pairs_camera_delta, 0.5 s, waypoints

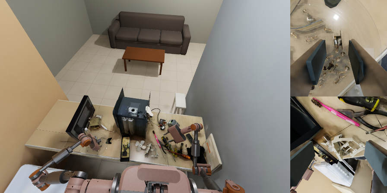R 199 371 1194, -58 48 66, 54 83 -13, 66. L -435 466 1258, 18 55 82, 56 62 -54, 28. Camera 1307, 2 -66 -75

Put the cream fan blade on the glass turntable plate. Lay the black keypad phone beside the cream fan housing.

R: position x=-1 y=+2 z=+0 rotation rx=+0.1 ry=+0.0 rz=+0.1 grip=+1 | L: position x=+118 y=-44 z=-16 rotation rx=-4.6 ry=-17.3 rz=-14.7 grip=+26
